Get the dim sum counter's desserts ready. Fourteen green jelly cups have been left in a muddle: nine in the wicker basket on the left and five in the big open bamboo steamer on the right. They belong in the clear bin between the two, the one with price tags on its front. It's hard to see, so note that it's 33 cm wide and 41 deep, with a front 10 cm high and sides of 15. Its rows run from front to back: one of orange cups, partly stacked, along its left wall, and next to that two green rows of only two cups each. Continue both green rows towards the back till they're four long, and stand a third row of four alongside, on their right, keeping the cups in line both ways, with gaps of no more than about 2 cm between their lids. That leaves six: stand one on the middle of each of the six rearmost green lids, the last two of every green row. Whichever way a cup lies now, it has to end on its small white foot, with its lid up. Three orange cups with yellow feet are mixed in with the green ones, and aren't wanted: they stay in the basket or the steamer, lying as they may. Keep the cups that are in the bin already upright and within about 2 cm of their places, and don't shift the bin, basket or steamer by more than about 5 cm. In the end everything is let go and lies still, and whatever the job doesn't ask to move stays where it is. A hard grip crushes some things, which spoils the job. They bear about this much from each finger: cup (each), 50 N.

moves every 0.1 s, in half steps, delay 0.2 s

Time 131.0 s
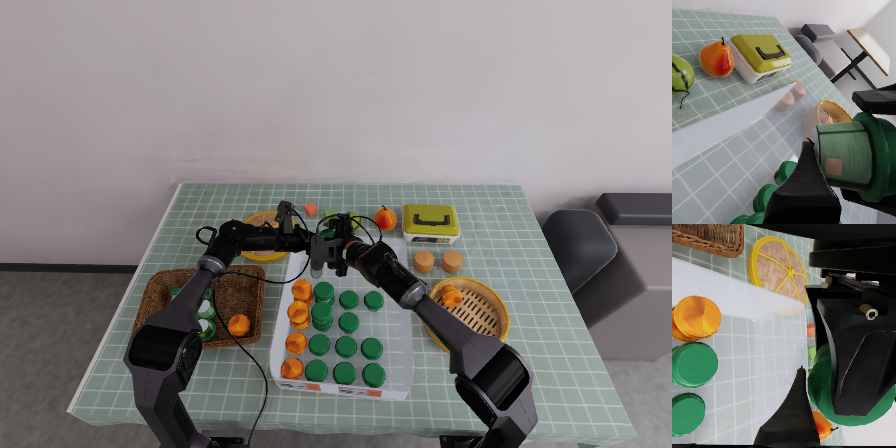C551 R486666371455559567505427568063 L488667371588541526547443433050

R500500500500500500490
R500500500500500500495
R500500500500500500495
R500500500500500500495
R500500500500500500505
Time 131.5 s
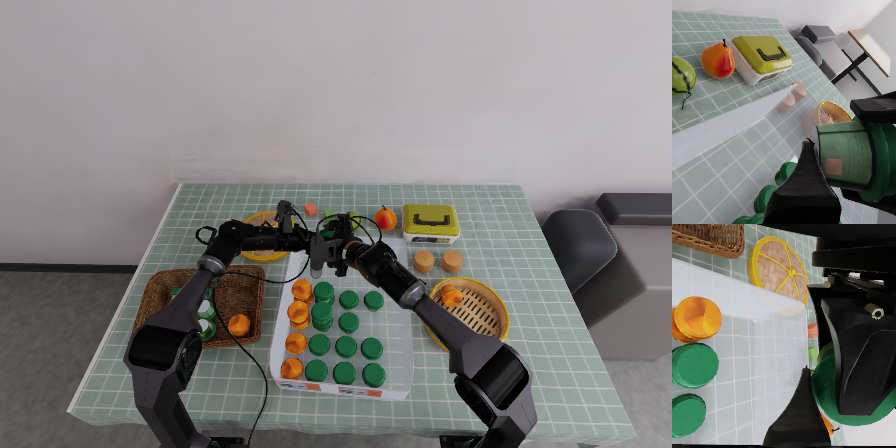C551 R486667371455559567505427568059 L488667371587540527547443433050

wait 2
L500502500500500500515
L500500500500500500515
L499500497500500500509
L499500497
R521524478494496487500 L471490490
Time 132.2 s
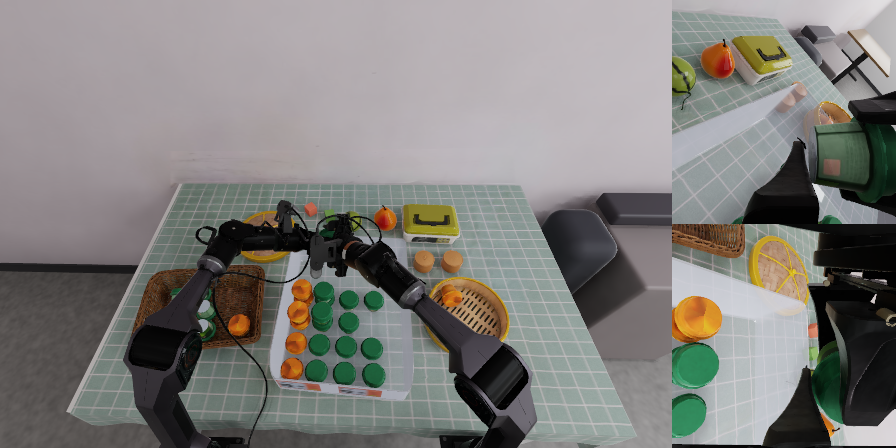C551 R486667371455559567505427568059 L488667371588540527547443433063

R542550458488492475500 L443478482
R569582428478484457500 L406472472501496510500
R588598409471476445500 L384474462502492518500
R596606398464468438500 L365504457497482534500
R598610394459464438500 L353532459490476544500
